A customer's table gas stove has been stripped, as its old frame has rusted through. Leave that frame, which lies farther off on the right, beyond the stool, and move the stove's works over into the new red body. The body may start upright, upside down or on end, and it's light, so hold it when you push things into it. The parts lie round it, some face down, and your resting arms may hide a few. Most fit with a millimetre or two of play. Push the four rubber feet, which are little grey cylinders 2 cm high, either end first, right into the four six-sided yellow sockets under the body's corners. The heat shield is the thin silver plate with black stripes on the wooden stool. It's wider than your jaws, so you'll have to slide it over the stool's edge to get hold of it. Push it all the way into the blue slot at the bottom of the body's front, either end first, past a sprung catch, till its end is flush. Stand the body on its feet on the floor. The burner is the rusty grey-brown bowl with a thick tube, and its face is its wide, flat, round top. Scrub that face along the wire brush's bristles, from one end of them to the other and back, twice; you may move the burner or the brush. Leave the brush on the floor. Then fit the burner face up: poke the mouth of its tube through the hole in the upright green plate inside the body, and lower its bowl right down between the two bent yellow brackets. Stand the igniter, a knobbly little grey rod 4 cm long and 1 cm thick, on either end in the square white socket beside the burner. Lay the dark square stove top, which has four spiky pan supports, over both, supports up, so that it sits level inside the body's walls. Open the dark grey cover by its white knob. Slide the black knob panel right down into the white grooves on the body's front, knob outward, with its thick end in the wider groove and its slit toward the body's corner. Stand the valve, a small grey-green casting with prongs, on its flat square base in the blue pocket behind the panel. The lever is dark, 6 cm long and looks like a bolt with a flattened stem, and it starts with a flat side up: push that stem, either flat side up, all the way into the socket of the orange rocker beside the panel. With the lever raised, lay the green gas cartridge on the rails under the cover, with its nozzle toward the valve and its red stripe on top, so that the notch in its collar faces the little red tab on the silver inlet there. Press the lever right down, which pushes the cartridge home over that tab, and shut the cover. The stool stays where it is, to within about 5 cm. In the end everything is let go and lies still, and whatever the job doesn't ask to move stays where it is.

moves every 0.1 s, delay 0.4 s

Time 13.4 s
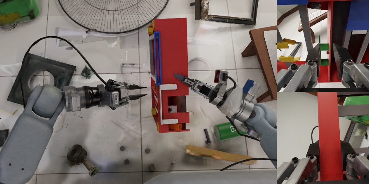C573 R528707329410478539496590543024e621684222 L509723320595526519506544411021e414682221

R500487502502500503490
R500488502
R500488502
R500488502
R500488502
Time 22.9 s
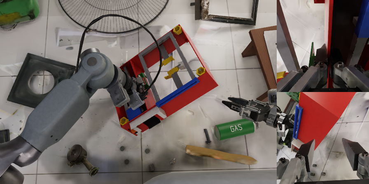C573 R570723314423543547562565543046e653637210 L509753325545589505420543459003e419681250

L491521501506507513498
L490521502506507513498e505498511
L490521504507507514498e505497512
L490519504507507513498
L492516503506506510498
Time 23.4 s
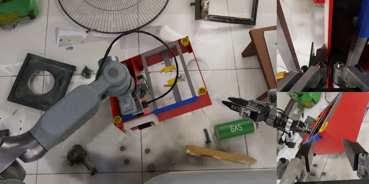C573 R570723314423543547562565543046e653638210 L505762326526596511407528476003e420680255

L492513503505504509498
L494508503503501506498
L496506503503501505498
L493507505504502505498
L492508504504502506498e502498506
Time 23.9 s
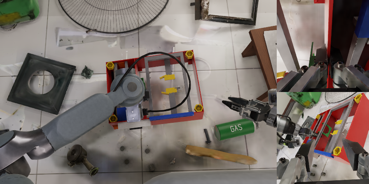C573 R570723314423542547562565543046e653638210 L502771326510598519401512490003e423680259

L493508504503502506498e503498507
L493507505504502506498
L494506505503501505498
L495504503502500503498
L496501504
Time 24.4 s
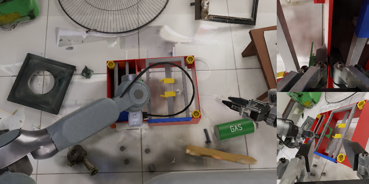C573 R570723314423542547562565543046e653638210 L501774326504597522400505495003e425680260

L495500505
L496500504
L496500504
L496500504
L496500504
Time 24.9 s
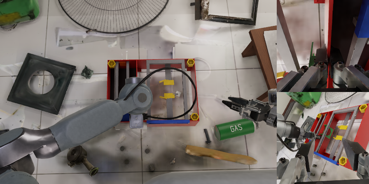C573 R570723314423542547562565543046e653638210 L500776326501597524400501498003e426680261

L496500504
L496500503
L497500502
L498501501
L498501501
L498505501
L498510501
L499509500
L500509499
L500509500
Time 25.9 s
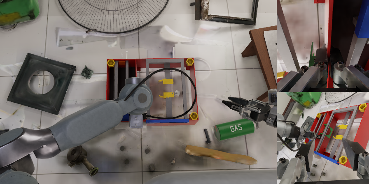C573 R570723314423542547562565543046e653638210 L499776327500597525400501497003e426680261

L500509500
L499509499
L500509499
L500509499
L500507499
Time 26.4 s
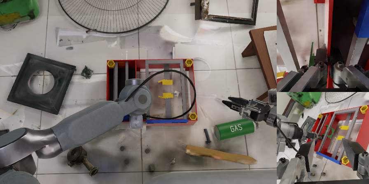C573 R570723314423542547562565543046e653638210 L499780328500597526400500497003e427681261

L500504500
hold
hold
hold
hold
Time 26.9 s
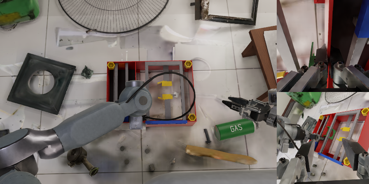C573 R570723314423542547562565543046e653638210 L499783327499597525400500497003e428681261

hold
L500501499500500500522
L500500499500500500522
L499501499499500501518
L498502499499500501505
L497502499
L496502498
L496502498
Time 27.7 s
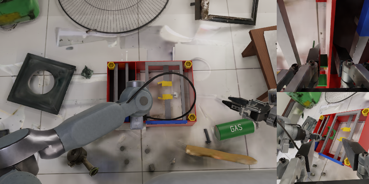C573 R570723314423542547562565543046e653638210 L500783328500597526400501497021e428681261

L496502498
L496502498
L496502498
L496502498
L496502499
L497501499
L498501499
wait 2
R491509495499497495490 L500486495
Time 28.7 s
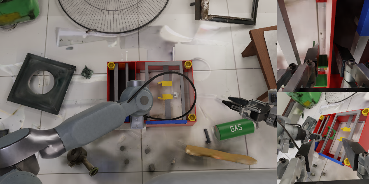C573 R570723314423542547562565543046e653638210 L499783328499597526400500497024e428681261

R481518490499495490490 L500472492
R478514488499495492493 L503470494
R476515487499494492500 L504469494501500498500
R475520486499493490500 L501466492
R474517486499494491500 L501467493501499499500
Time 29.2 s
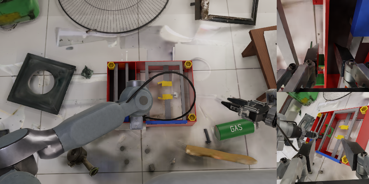C573 R569726313424547545565562544041e653638210 L498780326498597525400499497024e427681261

R474517487499494491500 L498473494500494497500
R473520486498494489500 L493477495499490494500
R473518487498494491500 L490481495500490495500e482489496
R472516486499494491500 L490487497500490495500e484489497
R474520486499494489500 L490492497499489494500
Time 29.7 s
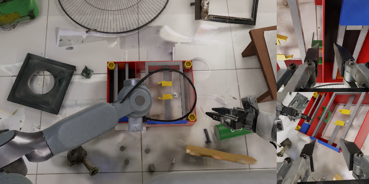C573 R559736307430561536570551550037e651644212 L498765322499597525400501495024e421678259

R473517486499494491500e493517515 L489495499499489495500
R474517487499494491500e493517520 L490496498499489495500
R474520485499493489500 L490495498499488494500
R473518485499493491500 L489495499500489494500e485490493
R474517486498494491500e489517529 L489495499500489494500e485489494
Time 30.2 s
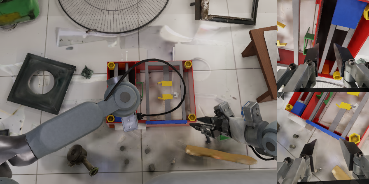C573 R547748300440575528574538556037e646655215 L493758320503597524404509475024e414674255

R475521487498494489500e494507551 L488495498499488495500
R476520486499493490500 L490496499499489495500
R477521485499492489500 L490496498499489494500
R477523484498493488500e481505562 L488495498499488494500
R479520487499493489500 L489495499500489495500
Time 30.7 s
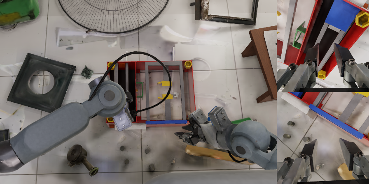C573 R536758294453586521574526562037e640665226 L487756319508597523412518456024e407671250

R480521488500493489500 L490495499500489495500
R479524486499493488500e462509552 L489496497499488494500e488489489
R479522486499493489500e461507548 L489496498499489495500e488489491
R482522490499493488500 L488496499499489495500
R481523488499493488500 L489495498499489494500
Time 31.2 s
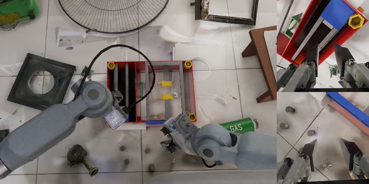C573 R524768287468594514571513570037e631669253 L481754319512596524425525439024e402668244

R480522489499494489500 L487496499500489495500
R492514494500497494500e470498525 L487495498500487494500
R501505501e488490520 L485494497499484492500
R505502502 L483494498499485493500
L486495499499487495500
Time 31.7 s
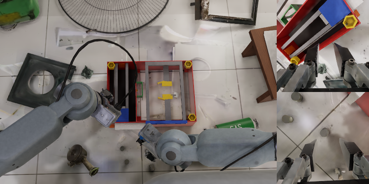C573 R513779280486599509564502577037e611674273 L475753317517595525442530424024e397664238

Re493489516 L490496499499489495500
Re491485521 L494498499500494497500
R502500502 L494498499500496498500
R502501500 L495497499500495497500
R501501498e491488515 L492497500500493497500
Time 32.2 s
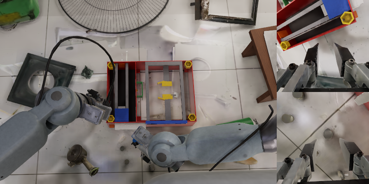C573 R511781279489599509563500578037e604672280 L468750316521594527466533412024e393659231

Re488484520 L492498499499493497500
R502500502 L493498499499493497500
R503500500 L495498501500495499500
R501500499e495493507 L498499500
R501500499e495494507
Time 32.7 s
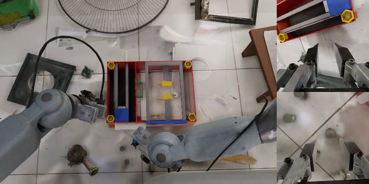C573 R511781279489599509563500578037e601667287 L465749316523593529477534409024e391657227

hold
R501501498
R501501498
R501501498
R501501498
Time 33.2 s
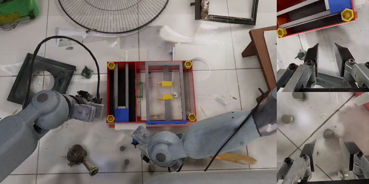C573 R511781280489599509563500578037e598663291 L464749315523593529483534408024e390656226

R501501498
R500509499
R499516500
R501518500
R501515501e488500504
R500513501e488498506
R501510503
R502508503
R500507501
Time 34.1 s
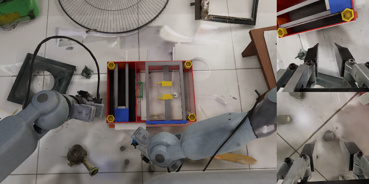C573 R511786280489599509563500578037e596665291 L464749316523593530483534408024e390656226

R499508499
R500509499
R501506500500500499463
R501502499500500499463e496499502
R500500499499500500474
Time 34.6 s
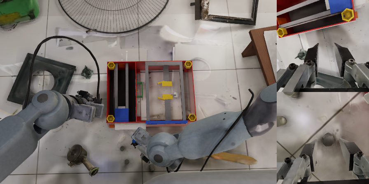C573 R511790281489599509562500578037e593665292 L464749316523593530483534408024e390656226

R501500500499500500485
R501500501500500500485
R502500501501500499485
hold
hold
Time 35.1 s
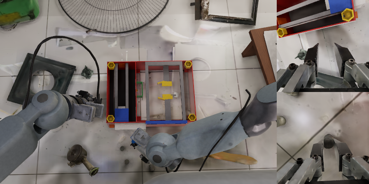C573 R510792280489599508562500578016e591665292 L464749316523593530483534408024e390656226

hold
hold
R500481501
R501461502499499500490
R503450516500496502490
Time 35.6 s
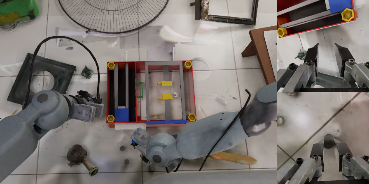C573 R511792281490599509562499578016e592664293 L464749316523593530483534408024e390656226

R507450526501494502490
R513454535501493501490
R513457538500492501490e513444522
R514468539501492500490e506446520
R516479538502492500490
R517486533500493500490
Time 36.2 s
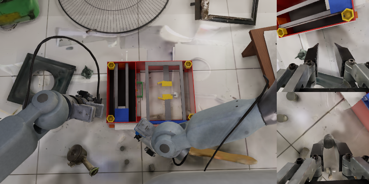C573 R515774286489599507558500582016e599653298 L464749316523593530483534408024e390656226

R513491524500496499490e496469509
R512495527501496499490e490468511
R514498530501493499490
R520498540502493499490
R513499527501496500490
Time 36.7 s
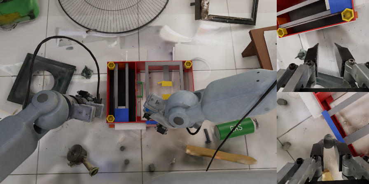C573 R521762302487599505546501589016e604633304 L464749316523593530483534408024e390656226

R514500527501496500490e486475507
R514500530500494500490e481471509
R520498543502493498490
R514499530502496499490
R512499527501496500490
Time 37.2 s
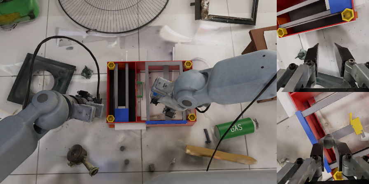C573 R526761314486599504537501593016e602622307 L464749316523593530483534408024e390656226

R514500529500493500490e488488503
R519499541501493499490e487488504
R513498529501496499490
R513499529501496499490
R513499530500493500490
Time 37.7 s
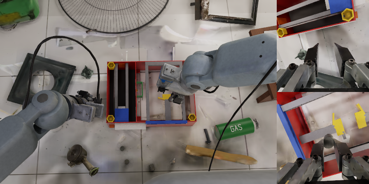C573 R532761326486599502526502597016e596614309 L464749316523593530483534408024e390656226

R518499540502493500490
R514499529502497500490
R513499527501496499490
R513500528500494500490
R515500534501494500490e504514499
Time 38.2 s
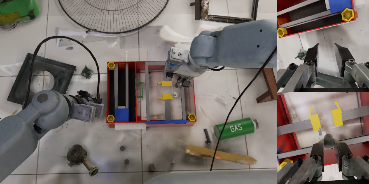C573 R539761341486599500514502599016e592611311 L464749316523593530483534408024e390656226

R514500527501496499490e507515498
R507504520500498500490
R505506516500498501490
R506507513500498500490
R507506511501498500490
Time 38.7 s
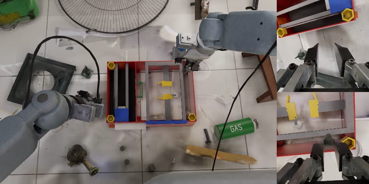C573 R546760354487599500504501600016e591614311 L464749316523593530483534408024e390656226

R504505509e503512498
R504505507500499500490e504512498
R502504506
R502503508500499500490
R502503507
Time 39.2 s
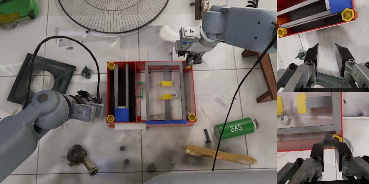C573 R548763361486599500499500600016e590619311 L464749316523593530483534408024e390656226

R502502505
R502501502e504506498
Re505505498
hold
hold
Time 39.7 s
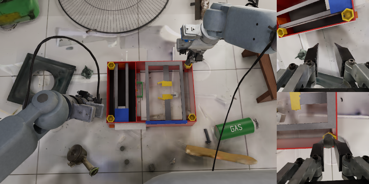C573 R549765363486599499498500600016e590623310 L464749316523593530483534408024e390656226

hold
hold
R502504501
R503507502
R502509501
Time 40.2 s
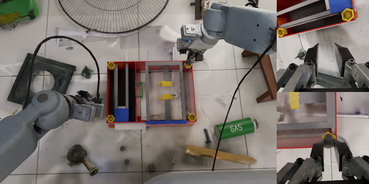C573 R550765364486599499498500600016e591624310 L464749316523593530483534408024e390656226

R500508501
R500508500
R499508500e503510497
R499506500e505509497
R498506499
R499506501
